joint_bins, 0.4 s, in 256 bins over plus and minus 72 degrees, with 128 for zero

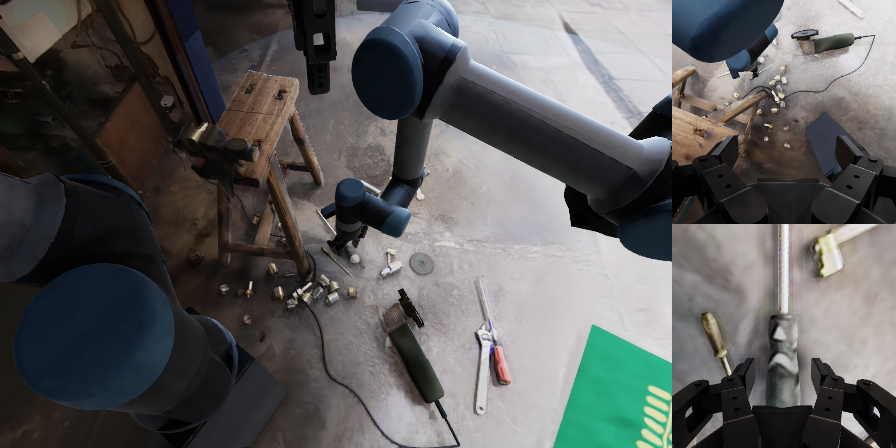R joints -195 -10 104 -184 -90 27, 304 6 -402, 0 0 -100, 19 -98 0, 50. L joints -204 -116 115 -88 -91 19, 179 125 305, -2 0 -100, -99 16 2, 85. Camera -154 228 506, 51 -20 -83, -37 -93 0

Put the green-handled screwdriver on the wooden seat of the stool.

128 128 128 128 128 128 24 128 128 128 128 128 128 255
